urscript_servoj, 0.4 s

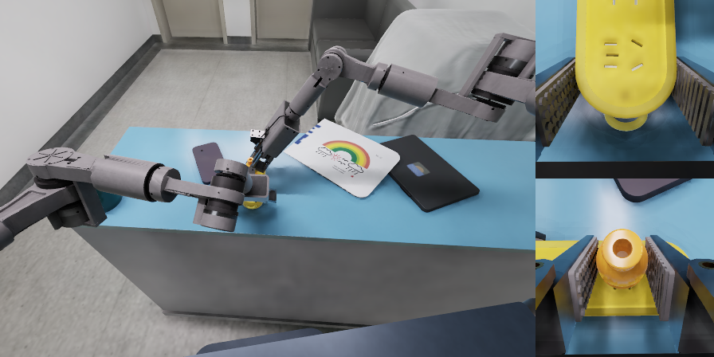R joints -26 69 42 -80 79 69 -20, 547 -27 57, 10 50 -86, 98 -19 1, 30. L joints 8 101 -17 -92 -44 97 -99, 468 -20 20, 50 -9 -86, -19 -98 0, 58. Torso joints 51. Base. Head -8 48. Camera 58 -7 556, 66 -9 -75, -14 -99 -1
servoj([-0.4472, 1.2030, 0.7296, -1.4015, 1.3705, 1.2059, -0.3564]) # right
rq_move(161) # right
servoj([0.1478, 1.7621, -0.2931, -1.6005, -0.7752, 1.6905, -1.7345]) # left
rq_move(73) # left
set_torso([0.051])
set_base([0.000, 0.000, 0.0000])
set_head([-0.1394, 0.8353])

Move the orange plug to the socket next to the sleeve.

servoj([-0.4466, 1.2043, 0.7291, -1.3993, 1.3709, 1.2047, -0.3579]) # right
rq_move(255) # right
servoj([0.1478, 1.7618, -0.2931, -1.6004, -0.7757, 1.6915, -1.7363]) # left
rq_move(181) # left
set_base([0.000, 0.000, -0.0008])
set_head([-0.1391, 0.8332])
